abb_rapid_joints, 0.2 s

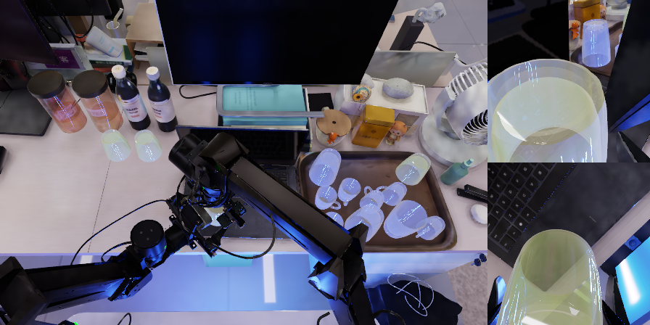R joints 49 121 124 -86 5 99, 289 12 163, 13 2 -99, -76 -64 -11, 61. L joints -42 88 24 57 6 10, 292 15 131, 65 -74 -17, -76 -64 -12, 85. Camera -4 -29 847, 51 -3 -86, -1 -100 2
T_ROB_R: MoveAbsJ [48.6,121.0,123.7,-85.6,5.4,99.1], vmax, fine, tool0;
T_ROB_R: g_MoveTo 60.7;
T_ROB_L: MoveAbsJ [-41.9,88.4,23.6,56.6,6.4,10.4], vmax, fine, tool0;
T_ROB_L: g_MoveTo 84.9;

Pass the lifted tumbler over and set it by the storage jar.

T_ROB_R: g_MoveTo 19.5;
T_ROB_L: MoveAbsJ [-42.0,90.1,24.8,57.7,6.2,10.3], vmax, fine, tool0;
T_ROB_L: g_MoveTo 44.7;
